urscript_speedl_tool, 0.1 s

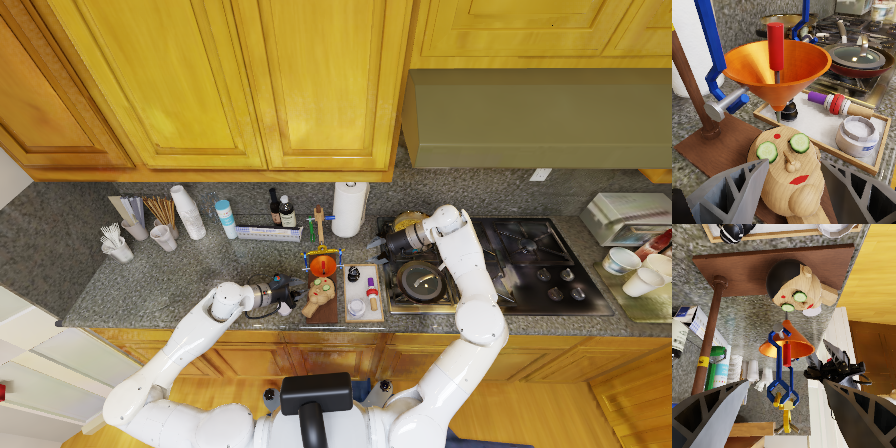R 106 824 611, -80 59 5, -7 -1 -100, 52. L -128 949 553, 74 50 44, 52 -1 -86, 36. Camera 1111, -1 74 68, 100 1 0

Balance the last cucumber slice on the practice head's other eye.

speedl(in_tool([0.000, 0.000, 0.000, 0.00, 0.00, 0.00]), a=5) # right
rq_move(85) # right
speedl(in_tool([-0.008, -0.009, -0.061, 0.00, 0.00, 0.00]), a=5) # left
rq_move(135) # left
